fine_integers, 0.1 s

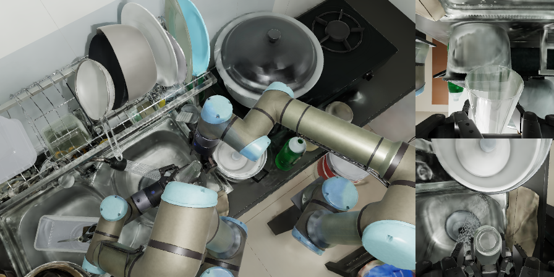R 351 78 234, -2 24 -97, -99 11 5, 67. L 350 111 161, -4 -100 -4, 100 -4 0, 55. Camera 75 230 1264, 29 -20 -93, -57 -82 0
35093,7790,23418,-19843,22265,2959,6652,34958,11096,16149,12638,12168,-12201,5475

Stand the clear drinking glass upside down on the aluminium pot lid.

35123,7981,22645,-19822,22300,2947,6631,34958,11102,16148,12642,12176,-12202,1407
